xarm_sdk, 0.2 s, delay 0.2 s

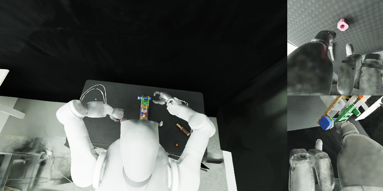R 555 -83 142, 4 71 -71, -100 7 2, 43, tips -46 -70 199, -42 -120 198, -21 -77 97, -3 -80 91, 17 -87 79. L 354 190 74, 0 0 -100, 26 -97 0, 33, tips -46 79 195, -43 119 195, -20 80 100, 0 82 92, 19 85 84. Camera 52 -12 1242, 43 2 -90, 10 -99 2
right.set_servo_cartesian([554.8, -83.1, 142.4, 178.6, 45.0, -95.0])
right.set_gripper_position(379)
right.move_thumb(-46.3, -70.3, 199.1)
right.move_index(-42.1, -120.2, 197.6)
right.move_middle(-21.3, -76.7, 97.2)
right.move_ring(-2.9, -80.1, 91.4)
right.move_little(17.1, -86.8, 79.3)
left.set_servo_cartesian([353.9, 190.3, 74.2, 179.9, 0.2, 15.0])
left.set_gripper_position(284)
left.move_thumb(-46.0, 79.4, 195.5)
left.move_index(-42.9, 119.4, 195.3)
left.move_middle(-20.3, 79.6, 100.4)
left.move_ring(-0.1, 81.9, 91.5)
left.move_little(19.0, 85.3, 84.0)

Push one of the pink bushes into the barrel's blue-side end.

right.set_servo_cartesian([554.8, -83.0, 142.5, 178.6, 45.0, -95.1])
right.set_gripper_position(398)
right.move_thumb(-46.0, -70.9, 198.9)
right.move_index(-41.9, -119.7, 197.5)
right.move_middle(-21.4, -76.8, 97.0)
left.set_servo_cartesian([354.1, 192.9, 38.9, 179.9, 0.1, 19.3])
left.set_gripper_position(303)
left.move_thumb(-46.0, 79.6, 195.4)
left.move_index(-42.8, 119.1, 195.3)
left.move_ring(0.0, 81.9, 91.6)
left.move_little(18.9, 85.4, 83.9)
